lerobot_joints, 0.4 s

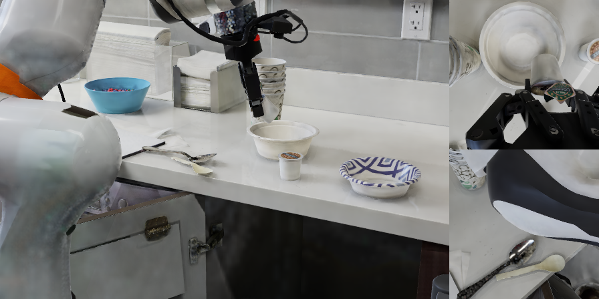R joints 10 36 0 -77 -15 118 -108, 745 79 111, 11 -20 -97, -83 -55 1, 47. Camera -520 -567 491, 82 47 -31, 50 -87 0
{"j1.pos": 10.0, "j2.pos": 36.4, "j3.pos": -0.3, "j4.pos": -77.5, "j5.pos": -14.5, "j6.pos": 118.5, "j7.pos": -107.8, "grip.pos": 54}

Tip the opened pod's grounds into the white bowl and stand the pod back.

{"j1.pos": 10.0, "j2.pos": 34.7, "j3.pos": 0.0, "j4.pos": -80.1, "j5.pos": -14.0, "j6.pos": 120.5, "j7.pos": -109.5, "grip.pos": 8}
